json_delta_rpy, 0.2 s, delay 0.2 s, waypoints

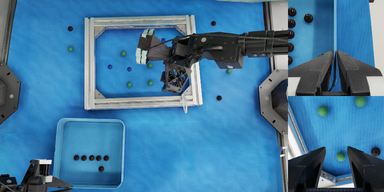R 68 -77 73, 1 19 -98, 98 -20 -3, 28. L -258 193 62, 0 -73 -68, -100 0 0, 3. Camera -159 11 791, 21 -3 -98, 2 -100 3

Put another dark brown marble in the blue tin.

{"right": {"position": {"x": 35.5, "y": -29.4, "z": -15.0}, "rotation": {"roll": -0.4, "pitch": 0.3, "yaw": 0.2}}, "left": {"position": {"x": -0.4, "y": -0.7, "z": -0.5}, "rotation": {"roll": 0.0, "pitch": -0.1, "yaw": 0.0}, "grip": 0.00}}
